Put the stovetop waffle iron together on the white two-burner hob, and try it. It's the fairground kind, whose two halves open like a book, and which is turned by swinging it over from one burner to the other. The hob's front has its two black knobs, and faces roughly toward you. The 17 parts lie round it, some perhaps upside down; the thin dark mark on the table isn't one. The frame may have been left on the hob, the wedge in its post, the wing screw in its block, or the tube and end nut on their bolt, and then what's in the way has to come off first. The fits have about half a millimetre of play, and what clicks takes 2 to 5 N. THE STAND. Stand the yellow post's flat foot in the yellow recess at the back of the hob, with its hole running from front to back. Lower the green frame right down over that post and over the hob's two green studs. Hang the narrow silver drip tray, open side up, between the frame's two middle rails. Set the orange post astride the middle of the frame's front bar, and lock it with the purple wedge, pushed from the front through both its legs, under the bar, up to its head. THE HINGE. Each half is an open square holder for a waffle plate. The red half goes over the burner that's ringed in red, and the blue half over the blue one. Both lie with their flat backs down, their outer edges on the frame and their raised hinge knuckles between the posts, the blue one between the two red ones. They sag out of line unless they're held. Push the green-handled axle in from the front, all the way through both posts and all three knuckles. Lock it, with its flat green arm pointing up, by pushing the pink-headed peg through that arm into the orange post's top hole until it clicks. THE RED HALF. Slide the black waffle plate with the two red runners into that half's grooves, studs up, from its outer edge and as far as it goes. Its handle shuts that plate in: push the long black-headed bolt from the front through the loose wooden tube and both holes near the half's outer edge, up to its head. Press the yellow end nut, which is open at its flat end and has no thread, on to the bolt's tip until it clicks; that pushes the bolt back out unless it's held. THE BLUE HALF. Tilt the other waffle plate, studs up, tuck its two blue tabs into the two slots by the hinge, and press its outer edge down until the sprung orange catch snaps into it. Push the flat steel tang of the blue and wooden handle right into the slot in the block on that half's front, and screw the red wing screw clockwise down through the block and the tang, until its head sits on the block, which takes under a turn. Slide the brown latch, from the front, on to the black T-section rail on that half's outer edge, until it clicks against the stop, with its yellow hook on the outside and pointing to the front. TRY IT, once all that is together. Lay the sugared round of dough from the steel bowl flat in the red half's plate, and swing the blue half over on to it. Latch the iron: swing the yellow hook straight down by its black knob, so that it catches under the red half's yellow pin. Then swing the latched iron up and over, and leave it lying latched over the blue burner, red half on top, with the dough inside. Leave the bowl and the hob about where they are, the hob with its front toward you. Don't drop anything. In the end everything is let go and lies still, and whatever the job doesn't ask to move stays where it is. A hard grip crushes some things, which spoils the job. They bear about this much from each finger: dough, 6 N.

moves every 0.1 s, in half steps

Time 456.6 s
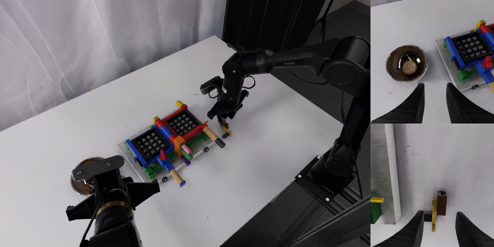C552 R534662378500600498579501562037 L462621304472566570594504533024

R505504496 L489486504511492498500
L490486507508492499500
L490486507508494499500
L491488506508494496500
L491488506507494498500
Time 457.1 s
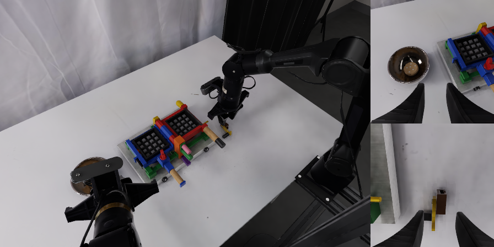C552 R534662378501600497579501561037 L461621304471565570594504534024

L494490505507494498500
L496492505504496498500
L498494503
L499496502
L499496502
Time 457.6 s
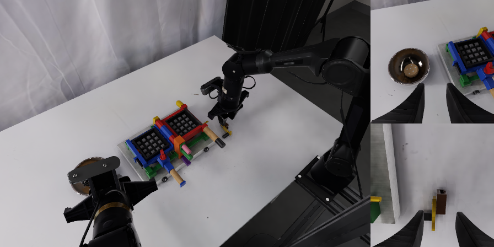C552 R534662378501600497579501562037 L460620305471564571593502537024

L499496502
hold
hold
hold
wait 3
R498512499503500500500
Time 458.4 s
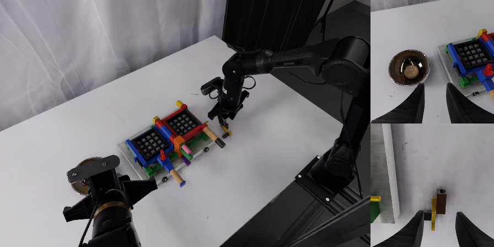C552 R534662378501600497579501562037 L460619305470563571593502537024

R498526496504498498500
R498534496
R496536499
R495524504
R495520504
